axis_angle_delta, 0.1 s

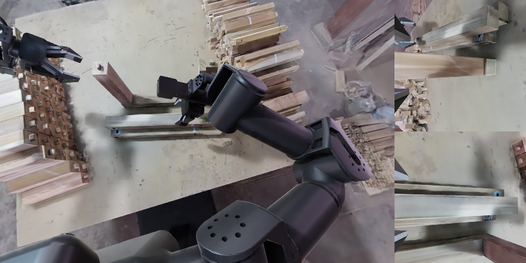R 370 -202 159, 11 50 -86, 97 -23 -1, 62. L 550 59 267, -16 -70 -70, 97 -22 0, 60. Camera 149 -201 725, 24 -8 -97, -27 -96 1

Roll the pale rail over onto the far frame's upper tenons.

right position: 0.3 0.7 -0.7; rotation: 0.62 -0.79 0.02 0.6; gripper: 6.2
left gripper: 6.0
